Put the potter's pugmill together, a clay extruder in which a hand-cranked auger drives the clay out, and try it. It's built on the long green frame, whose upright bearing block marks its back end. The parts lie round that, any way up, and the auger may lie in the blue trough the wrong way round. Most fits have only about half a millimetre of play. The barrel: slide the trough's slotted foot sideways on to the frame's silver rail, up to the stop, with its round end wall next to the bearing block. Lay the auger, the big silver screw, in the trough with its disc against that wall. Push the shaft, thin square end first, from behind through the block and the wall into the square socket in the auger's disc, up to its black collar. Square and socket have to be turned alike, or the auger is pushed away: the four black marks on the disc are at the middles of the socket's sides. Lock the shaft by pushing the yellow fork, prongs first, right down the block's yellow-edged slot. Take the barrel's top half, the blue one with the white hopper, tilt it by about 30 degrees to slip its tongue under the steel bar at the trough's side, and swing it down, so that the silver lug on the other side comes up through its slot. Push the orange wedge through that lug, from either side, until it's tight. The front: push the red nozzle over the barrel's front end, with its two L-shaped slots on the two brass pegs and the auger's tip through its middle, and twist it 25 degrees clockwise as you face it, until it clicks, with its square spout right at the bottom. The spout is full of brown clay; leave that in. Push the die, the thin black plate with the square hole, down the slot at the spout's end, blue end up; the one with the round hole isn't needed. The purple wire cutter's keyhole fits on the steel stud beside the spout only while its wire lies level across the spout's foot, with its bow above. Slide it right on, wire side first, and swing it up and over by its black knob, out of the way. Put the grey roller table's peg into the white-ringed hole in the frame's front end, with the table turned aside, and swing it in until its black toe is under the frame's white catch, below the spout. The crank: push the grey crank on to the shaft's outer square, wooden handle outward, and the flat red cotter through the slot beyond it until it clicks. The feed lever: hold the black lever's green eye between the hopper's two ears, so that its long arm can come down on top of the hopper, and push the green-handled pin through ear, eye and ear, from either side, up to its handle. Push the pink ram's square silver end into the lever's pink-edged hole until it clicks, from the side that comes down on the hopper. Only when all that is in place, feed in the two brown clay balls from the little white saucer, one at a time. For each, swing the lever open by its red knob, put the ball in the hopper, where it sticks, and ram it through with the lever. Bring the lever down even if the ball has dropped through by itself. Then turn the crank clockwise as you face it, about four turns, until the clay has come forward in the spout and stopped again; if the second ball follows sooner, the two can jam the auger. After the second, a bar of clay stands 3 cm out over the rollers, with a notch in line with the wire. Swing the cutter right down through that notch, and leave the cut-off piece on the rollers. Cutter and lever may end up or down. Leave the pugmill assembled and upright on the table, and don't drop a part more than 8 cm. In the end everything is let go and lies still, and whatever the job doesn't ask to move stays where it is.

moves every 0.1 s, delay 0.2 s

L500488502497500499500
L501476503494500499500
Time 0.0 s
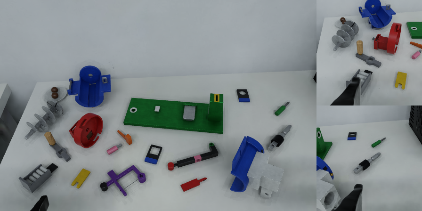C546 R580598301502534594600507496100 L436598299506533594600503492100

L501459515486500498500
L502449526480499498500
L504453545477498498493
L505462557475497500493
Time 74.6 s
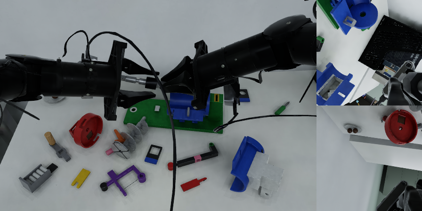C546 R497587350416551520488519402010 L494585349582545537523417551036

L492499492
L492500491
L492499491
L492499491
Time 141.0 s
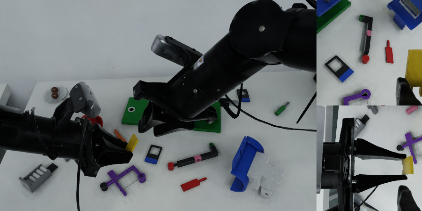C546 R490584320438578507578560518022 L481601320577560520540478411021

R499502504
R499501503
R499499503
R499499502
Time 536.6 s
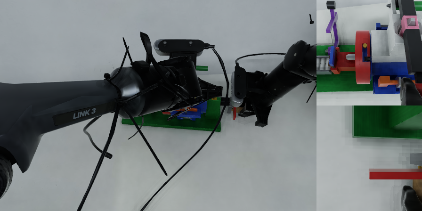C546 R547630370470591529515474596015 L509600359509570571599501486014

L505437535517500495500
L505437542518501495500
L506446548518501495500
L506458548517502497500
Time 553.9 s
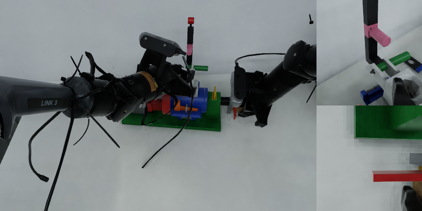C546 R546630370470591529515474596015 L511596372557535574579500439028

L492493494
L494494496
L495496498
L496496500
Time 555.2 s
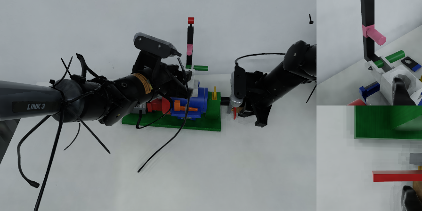C546 R546630370470591529515474596015 L509594369558534574579500438028

hold
L504493498499501499500
L507486496498503498500
L511480497494502500500
L515477501492500503500
L512476511491492507500
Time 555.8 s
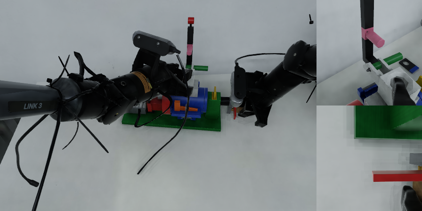C546 R546630370470591529515474596015 L509592368559534573578497438028

L511478517492485509500
L506486514493488508500
L505494516492485507500
L505502517490482508500
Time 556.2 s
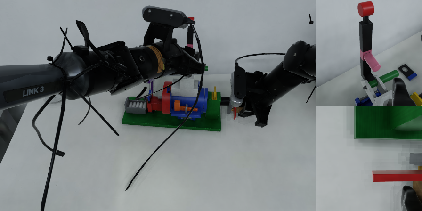C546 R546630370470591529515474596015 L513583372551542575583497445028

L502497522494477505500
L497490524501475503500
L493483525509477500500
L492478525512480498500
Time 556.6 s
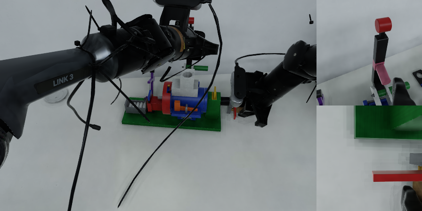C546 R546630370470591529515474596015 L514580378533550580593498463028

L496483520511485498500
L500488517509488499500
L501495510506493500500
L501498505504496501500
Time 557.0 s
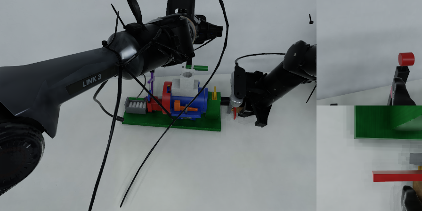C546 R546630370470591529515474596015 L512575385517540590598499482028

L500499502502498501500
hold
hold
hold
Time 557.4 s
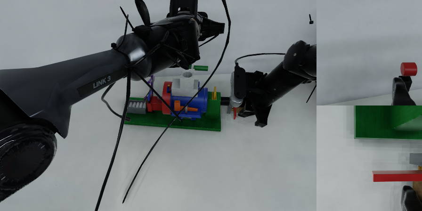C546 R546630370470591529515474596015 L513574387514537592599499485028

hold
hold
hold
hold
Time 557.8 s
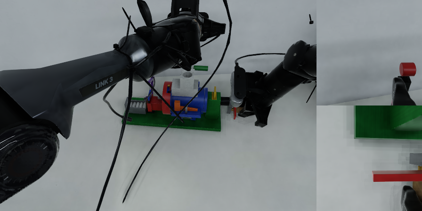C546 R546630370470591529515474596015 L513574387514537592599500486028

hold
hold
L501502507
L503504512
L502505511
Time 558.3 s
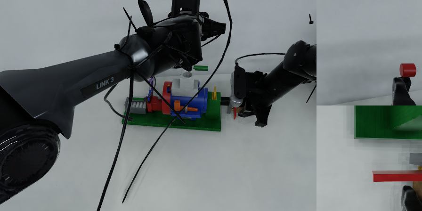C546 R546630370470591529515474596015 L513574387513536592599500486028

L500506511
L498505511
L497504512
L498505511
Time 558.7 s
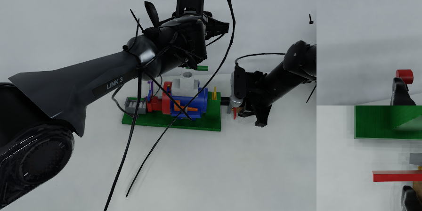C546 R546630370470591529515474596015 L515575390513536592599500486028

L498505510
L498505510
L498504509
L497502506
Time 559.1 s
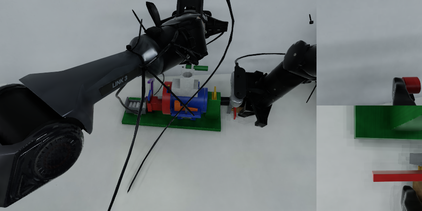C546 R546630370470591529515474596015 L515576393513536593599501486028

L497501504
L497501503
L497501502
L497501502
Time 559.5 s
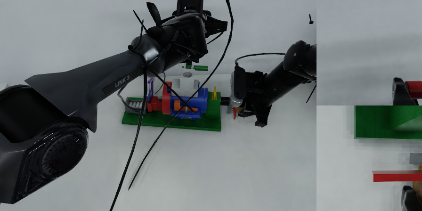C546 R546630370470591529515474596015 L515577394513536592599501486028

L497501502
L498501502
hold
hold
hold
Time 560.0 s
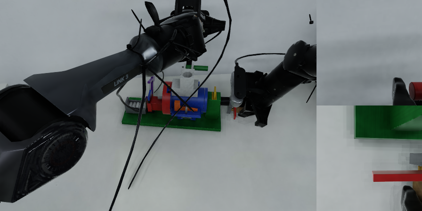C546 R546630370470591529515474596015 L514577395512537592599500487028

hold
hold
L501500500501500500495
L500500500501500500495
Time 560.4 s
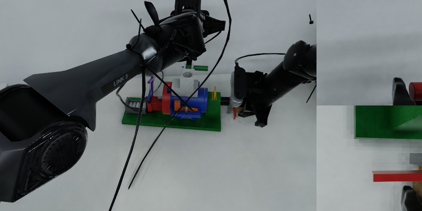C546 R546630370470591529515474596015 L514577395512537592599500487028

L500500500500500500490
L500501499500500500490
L500501499500500501490
L500501499500500500492
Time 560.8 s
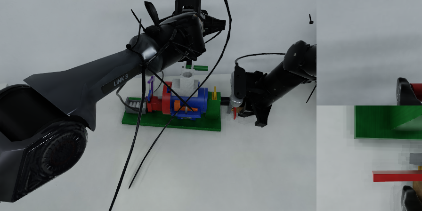C546 R546630370470591529515474596015 L515577395513536592599500486019

L500501500500500500493
L499501500500500500495
L500501500500500500495
L500501499500500500505
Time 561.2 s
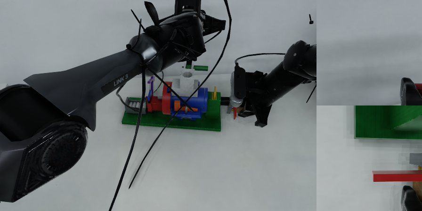C546 R546630370470591529515474596015 L515577395513536592599500487014

hold
hold
hold
hold
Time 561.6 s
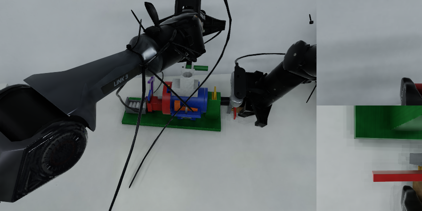C546 R546630370470591529515474596015 L515577395513536593599500486014

L498499494498500501500
L498497488496500501500
L496496475493500501500
L495495464491500502500
L495500456489500502500
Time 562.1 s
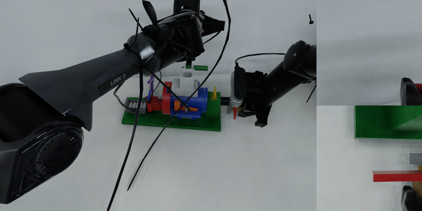C546 R546630370470591529515474596015 L514576393513538592599500486014

L495505454488499502500
L497505468492499501500
L496510470492499501500
L496515468491500501500
